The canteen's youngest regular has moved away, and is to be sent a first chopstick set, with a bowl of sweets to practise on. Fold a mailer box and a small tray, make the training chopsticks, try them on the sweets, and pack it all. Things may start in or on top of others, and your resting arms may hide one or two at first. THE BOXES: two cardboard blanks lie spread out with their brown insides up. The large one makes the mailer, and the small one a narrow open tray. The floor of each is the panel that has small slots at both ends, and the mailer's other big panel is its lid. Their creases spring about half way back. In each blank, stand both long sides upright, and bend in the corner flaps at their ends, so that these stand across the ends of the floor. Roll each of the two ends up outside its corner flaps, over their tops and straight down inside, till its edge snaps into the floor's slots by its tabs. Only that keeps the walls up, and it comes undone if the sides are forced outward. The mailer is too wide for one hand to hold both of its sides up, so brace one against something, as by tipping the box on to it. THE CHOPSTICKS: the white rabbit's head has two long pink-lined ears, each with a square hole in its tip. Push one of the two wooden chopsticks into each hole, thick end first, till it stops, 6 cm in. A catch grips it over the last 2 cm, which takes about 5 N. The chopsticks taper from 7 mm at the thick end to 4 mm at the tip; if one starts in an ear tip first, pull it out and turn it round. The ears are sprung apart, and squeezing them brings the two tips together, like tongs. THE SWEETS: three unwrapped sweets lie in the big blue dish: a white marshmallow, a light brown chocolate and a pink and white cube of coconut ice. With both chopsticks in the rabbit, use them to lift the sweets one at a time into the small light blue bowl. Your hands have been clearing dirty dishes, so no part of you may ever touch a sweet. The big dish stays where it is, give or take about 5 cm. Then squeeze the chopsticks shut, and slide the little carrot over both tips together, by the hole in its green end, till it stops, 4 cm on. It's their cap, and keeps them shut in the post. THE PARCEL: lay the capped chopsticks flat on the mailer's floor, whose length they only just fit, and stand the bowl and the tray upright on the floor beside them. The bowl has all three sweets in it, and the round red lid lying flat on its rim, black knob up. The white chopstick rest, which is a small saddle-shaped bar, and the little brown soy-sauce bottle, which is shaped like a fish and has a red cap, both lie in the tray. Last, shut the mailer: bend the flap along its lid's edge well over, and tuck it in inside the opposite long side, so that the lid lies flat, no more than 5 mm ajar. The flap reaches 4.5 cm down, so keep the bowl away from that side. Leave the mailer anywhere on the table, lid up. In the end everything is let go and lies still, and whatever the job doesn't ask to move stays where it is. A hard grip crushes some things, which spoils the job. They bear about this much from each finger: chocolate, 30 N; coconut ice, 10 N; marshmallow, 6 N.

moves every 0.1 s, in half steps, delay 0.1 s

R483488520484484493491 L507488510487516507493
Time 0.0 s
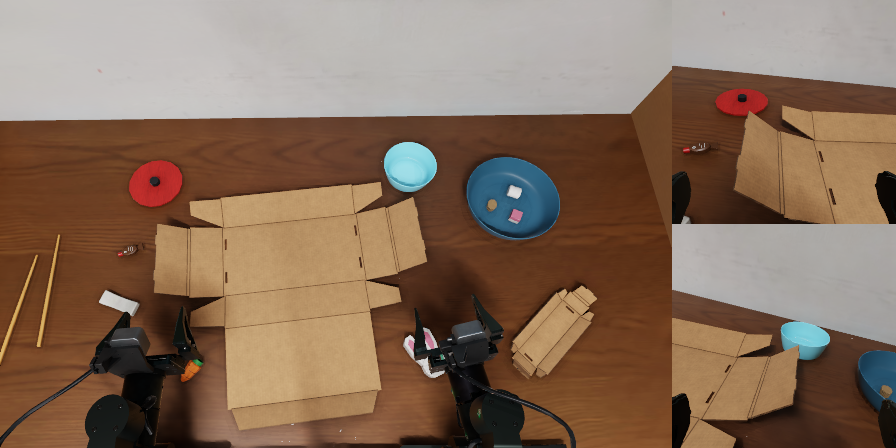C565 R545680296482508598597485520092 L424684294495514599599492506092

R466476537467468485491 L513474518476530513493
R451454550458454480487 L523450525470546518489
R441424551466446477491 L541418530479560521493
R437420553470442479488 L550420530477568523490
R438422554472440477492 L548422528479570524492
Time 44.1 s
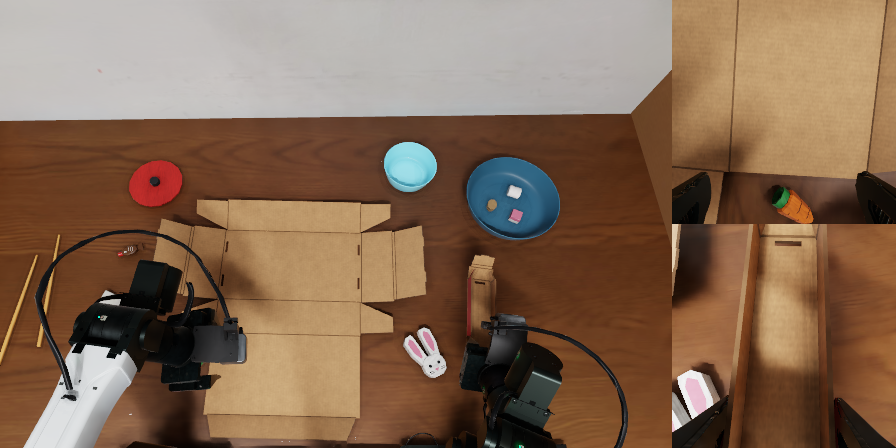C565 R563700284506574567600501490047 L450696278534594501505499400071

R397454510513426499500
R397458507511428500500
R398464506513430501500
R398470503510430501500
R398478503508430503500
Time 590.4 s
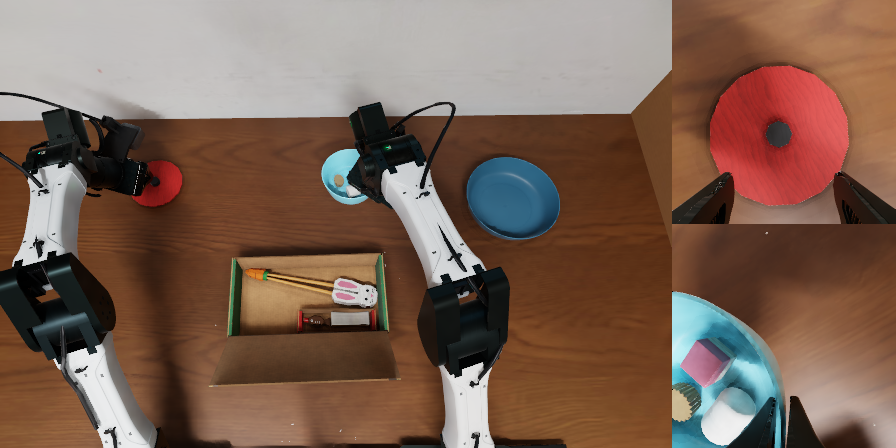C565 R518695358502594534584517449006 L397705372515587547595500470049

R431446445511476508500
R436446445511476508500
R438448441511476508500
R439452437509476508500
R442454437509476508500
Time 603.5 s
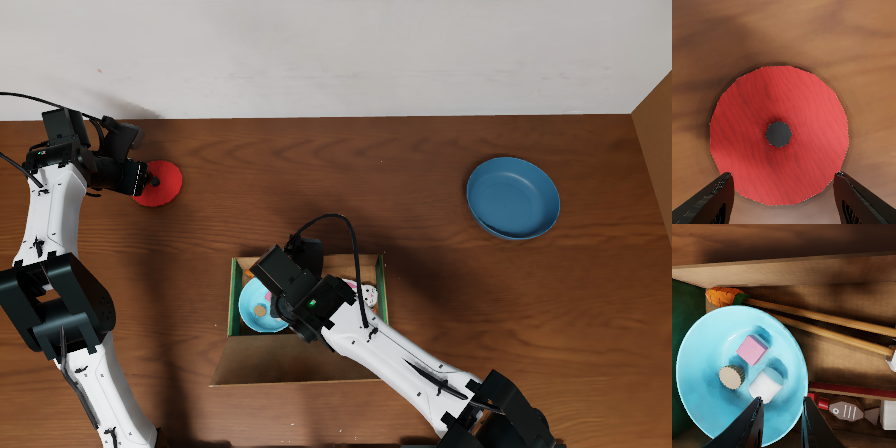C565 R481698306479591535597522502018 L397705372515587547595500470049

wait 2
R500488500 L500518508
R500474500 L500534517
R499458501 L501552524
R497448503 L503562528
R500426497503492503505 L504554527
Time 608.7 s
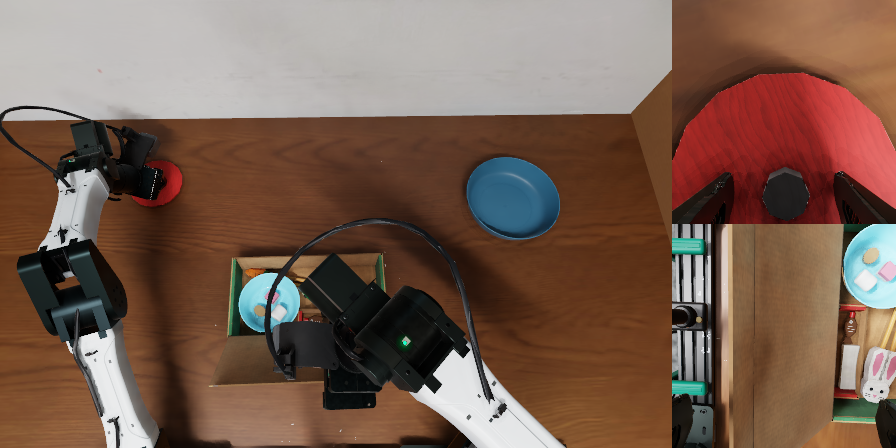C565 R498662272470595499497500600089 L397721378515587547596500470038

L501502499500502500472
L503502497499502499479
L503502497499502499479
L500502497500500500479
hold
L501502496
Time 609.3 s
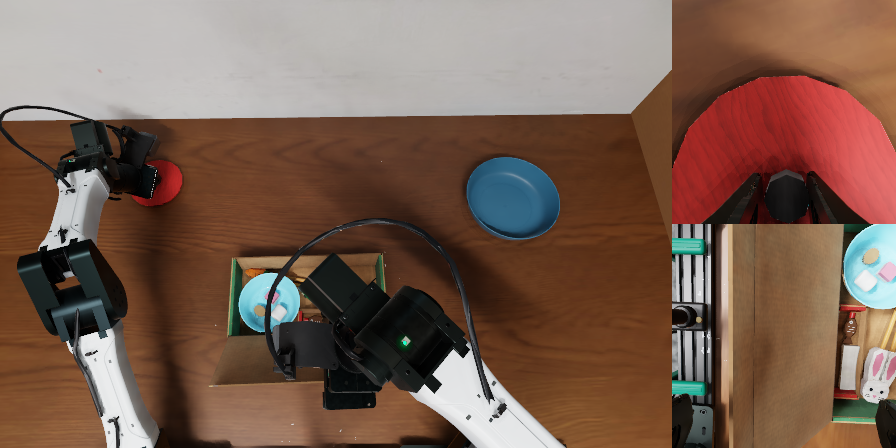C565 R498662272470595499497500600089 L397721379515587548596500470022

L503504494
L503504494
L503504494
L503504494
L501504493
L501504493
L501504493
L501504493
L501504493
L501504493
L501504493
L501504493
L501504493
L501504493
L501504493
L503504492
L501504493
L501504493
L501502493
L501502493
L501504493
L501504493
L501502493
L503490492
L503476492
L501454493
L503434494501502499490
L499406504510502501490
L497384508514502503490
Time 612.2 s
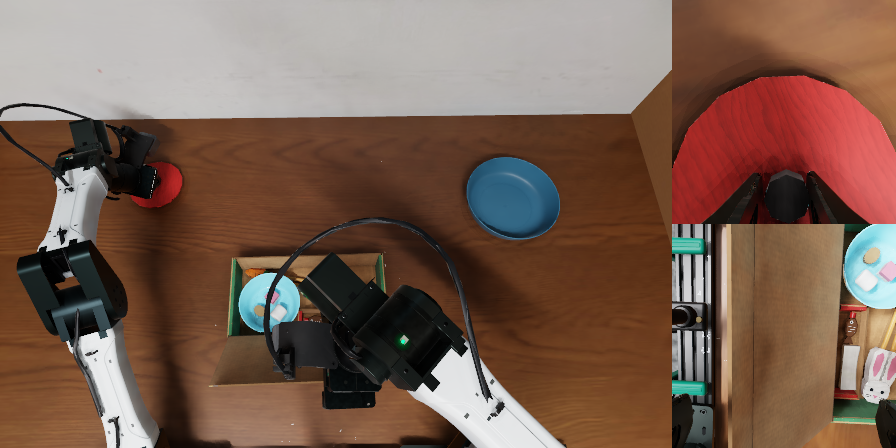C565 R498663272470596499497500600089 L398720377515588544596498471022

L506366508517502503490
L514352508521504504490
L558352493521516504490
L599358477518526504490
L633378451513536501490
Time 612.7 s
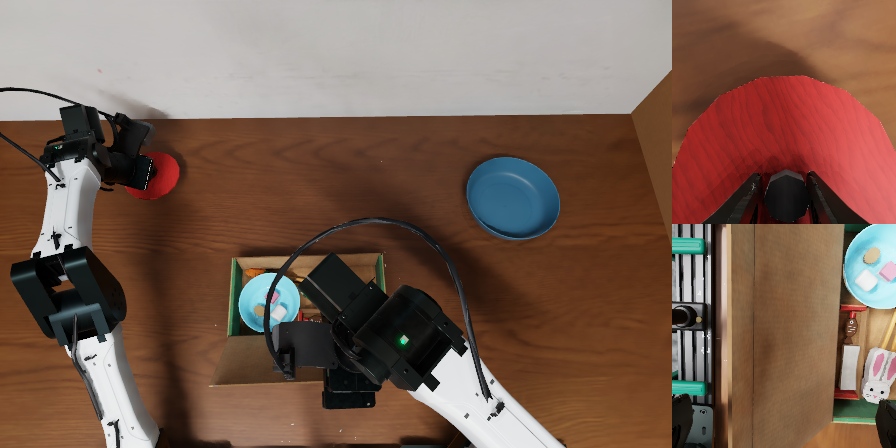C565 R498663272470596499497500600089 L402707376516587546595500468022

L644404437508540500490
L637426422507542499490
L630434415507542499490
L623436405507542499490
L620436399510542499490
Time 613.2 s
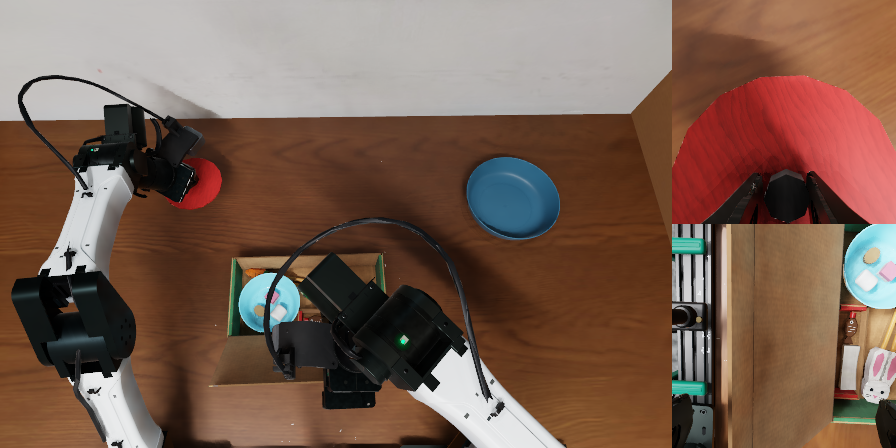C565 R498663272470596499497500600089 L430696363526588541584500446022

L613442389508542497490
L607450384508542497490
L599460375508544497490
L593468370507544496490
L583478363507544496490
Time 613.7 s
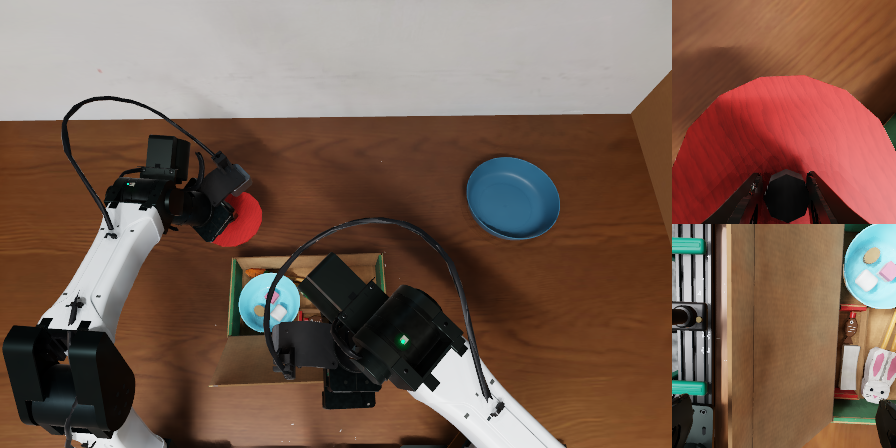C565 R498663272470596499497500600089 L452692340535588532568500426022

L577484360507544493490
L566494357506544494490
L558500357506544494490
L539508395506532494490
L525512432507522493490
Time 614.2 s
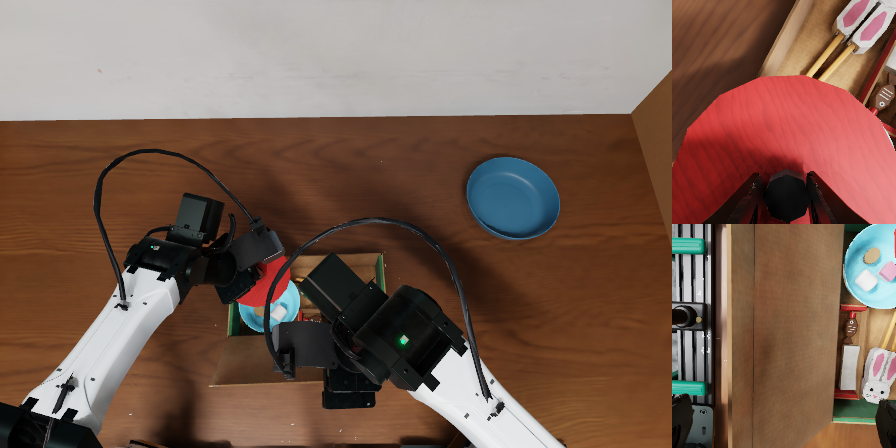C565 R498663272470596499497500600089 L466694312542588521546500411022

L514520466504512493490
L507526476503508494490
L506512483503508494490
L506500483500506494490
L506492486500506494490
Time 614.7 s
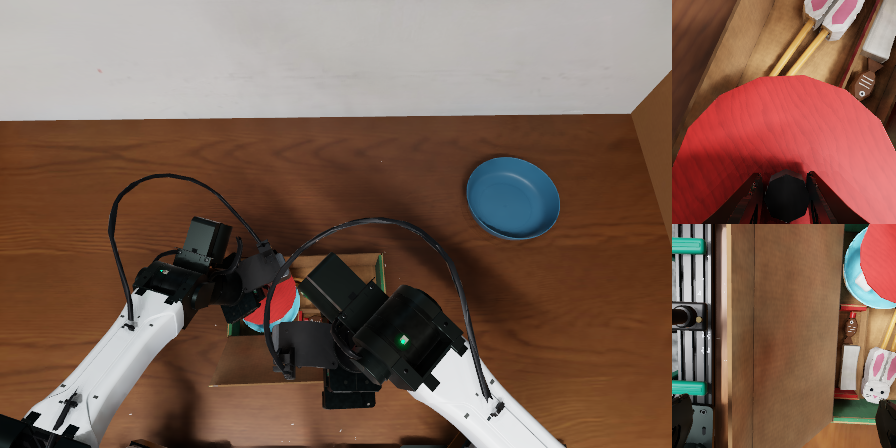C565 R498663272470596499497500600089 L468699308543588521542501409022

L506492486500506494490
L506492486500506494490
L506492486500506494490
L506492486501506496490
L506492486501506496490
L504492487501506496490
L504492487501504496490
L504492487501504496490
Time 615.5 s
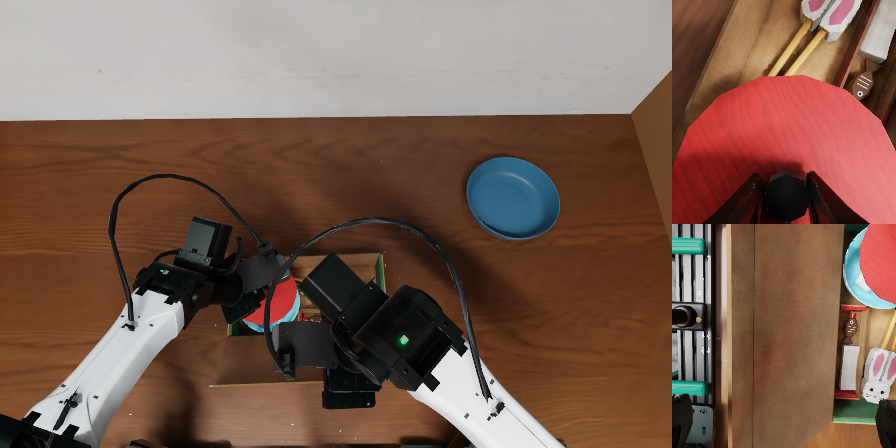C565 R498663272470596499497500600089 L468699307544587521541501409022

L504492487501504496490
L504492490501504496490
L504492490501504496490
L504492490501504496490
L504492490501504496490
L504492490501504496490
L503492492
L501492493
L500496497
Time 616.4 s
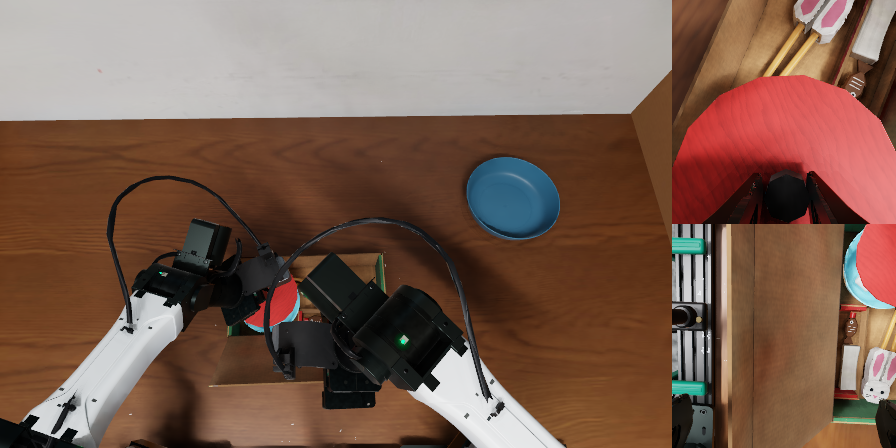C565 R498663272470596499497500600089 L469699306546587520540501408022

hold
hold
hold
L499512499
L500524497
L500532497
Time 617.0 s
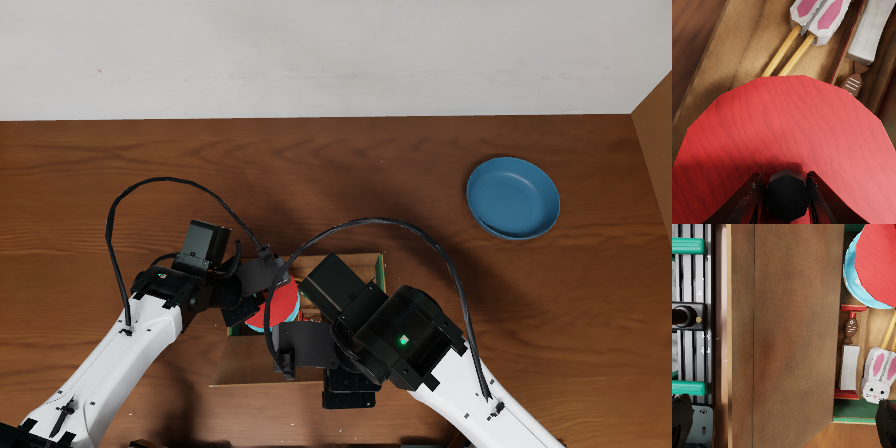C565 R498663272470596499497500600089 L469699306546586520539501408022

L500534500
L500532500
L500534500
L500536500
L500536500
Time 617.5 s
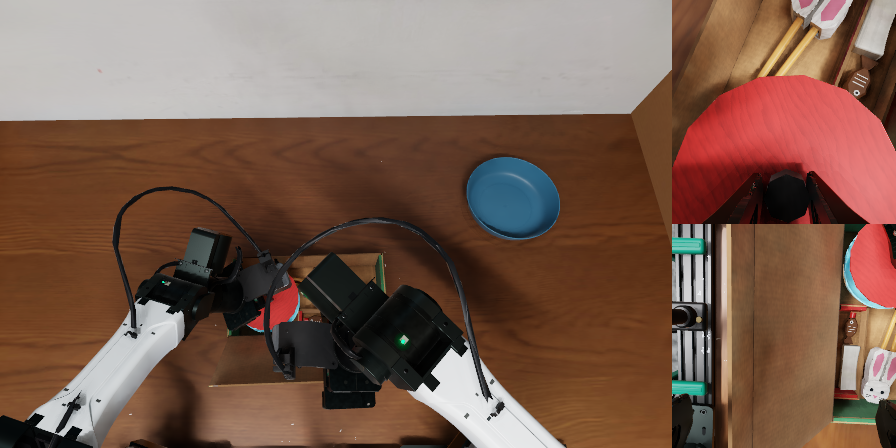C565 R498663272470596499497500600089 L469703306547585522539502408022

L500534500494498503490
L500532500
L500532500
L499532499494498503490
L499528499494498503490
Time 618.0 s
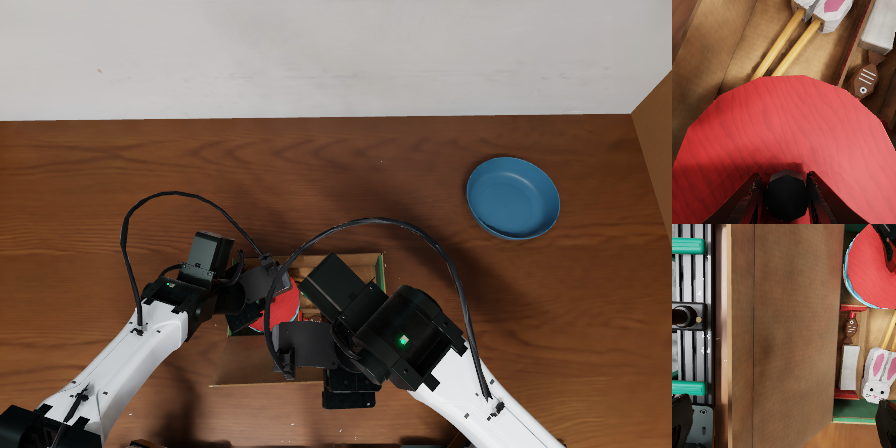C565 R498663272470596499497500600089 L469706306547585522539503408022

L499522499494498503490
L500518500
L500518500
L500518500
L499518501
L499518501
L499518501
L499518501
L499516501
L497512500
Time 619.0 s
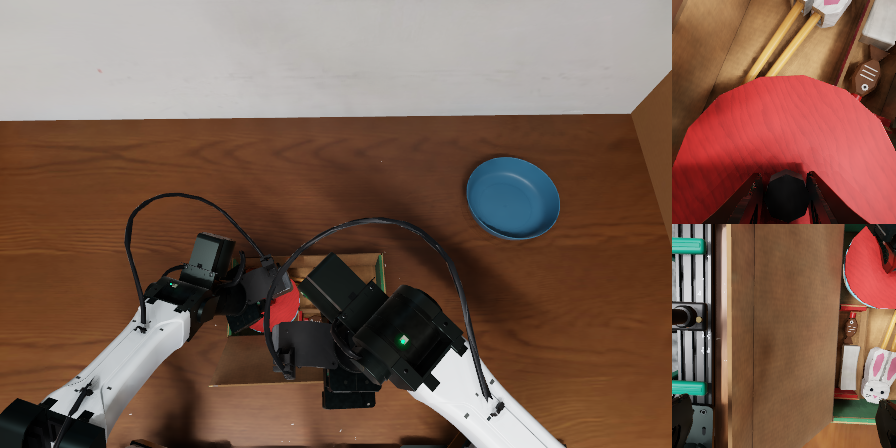C565 R498663272470596499497500600089 L469708306547586521539502408022

L499510501
L499510501
L499510501
L499510501
L499510501
L499508501
L499504501
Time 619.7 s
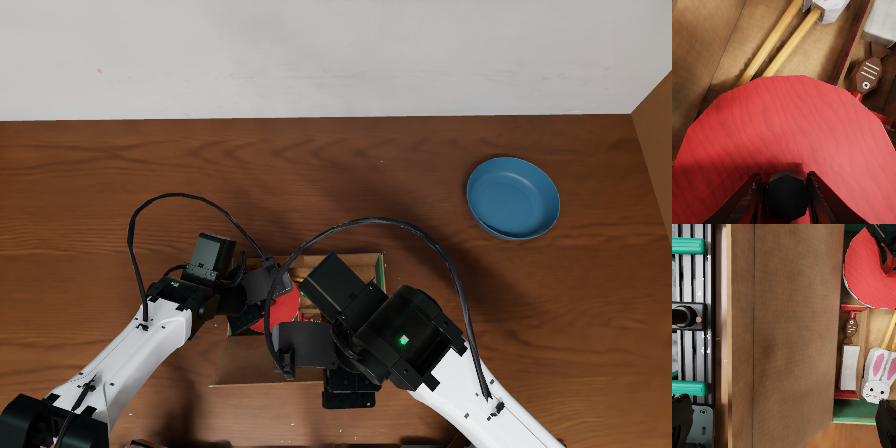C565 R498663272470596499497500600089 L469709306547586520539501408022

hold
hold
L500502500500500500509
hold
hold
hold
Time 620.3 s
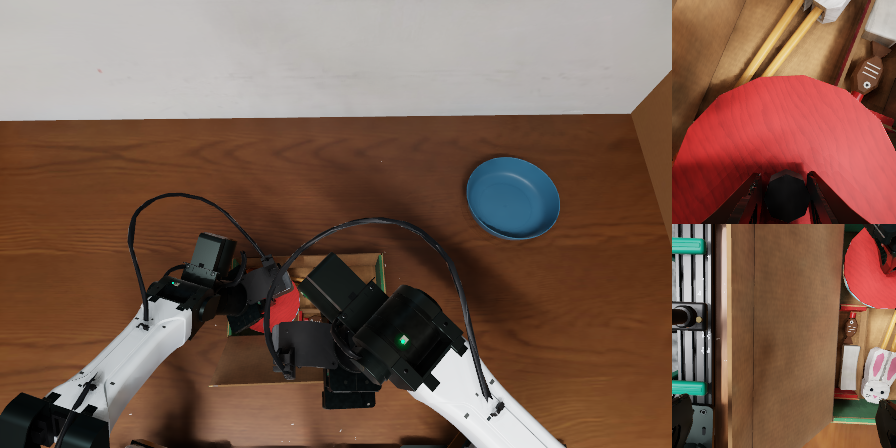C565 R498663272470596499497500600089 L469709306547586520539501408022

hold
L499502499500500500518
L499502499500500500518
L497502497499500501509
hold
hold
